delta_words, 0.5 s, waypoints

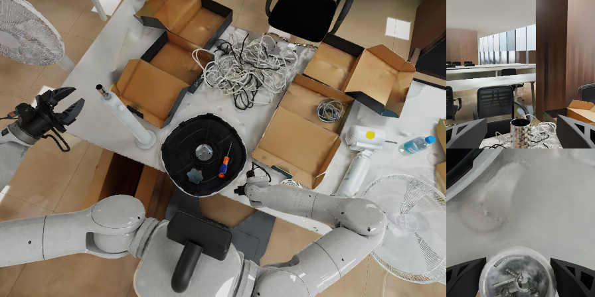R 119 1051 144, -2 99 16, 99 1 10, 47. L -450 615 373, 75 -7 66, 66 0 -75, 60. Camera 1120, 0 95 31, 100 0 0

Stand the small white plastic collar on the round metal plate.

R left 148 up 15 away 134 tipaway 0 close 44 L right 0 open 1
